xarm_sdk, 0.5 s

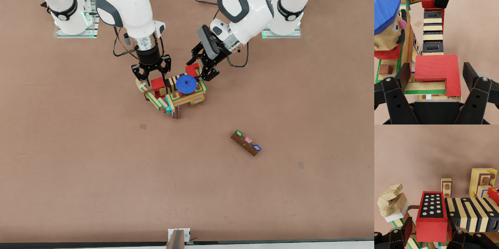R 425 -81 206, 24 10 -97, -32 95 2, 56. L 386 55 196, 24 -67 -70, -95 -32 -2, 76. Camera 885 16 1050, -32 2 -95, 1 100 2
right.set_servo_cartesian([425.0, -81.4, 205.7, 178.9, 15.0, -161.6])
right.set_gripper_position(543)
left.set_servo_cartesian([385.7, 55.3, 196.5, -178.3, -45.2, -72.5])
left.set_gripper_position(732)

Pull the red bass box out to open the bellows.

right.set_servo_cartesian([425.7, -79.2, 206.7, 178.9, 14.9, -161.5])
right.set_gripper_position(497)
left.set_servo_cartesian([385.5, 55.1, 196.5, -178.2, -45.2, -72.6])
left.set_gripper_position(687)
